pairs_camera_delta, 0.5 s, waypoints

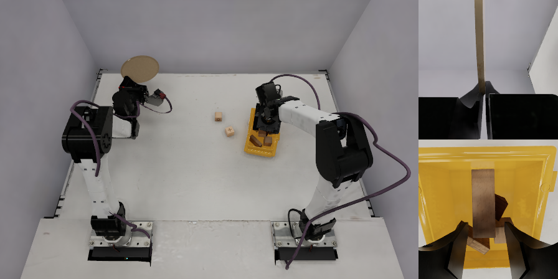R 219 -37 953, 10 6 99, 98 16 -11, 48. L -326 -241 952, 1 -86 51, 0 51 86, 5. Camera 870, 0 -49 -87

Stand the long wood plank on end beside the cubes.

R: position x=-3 y=+0 z=+7 rotation rx=+0.0 ry=-1.0 rz=+0.6 | L: position x=+0 y=+0 z=+0 grip=-5
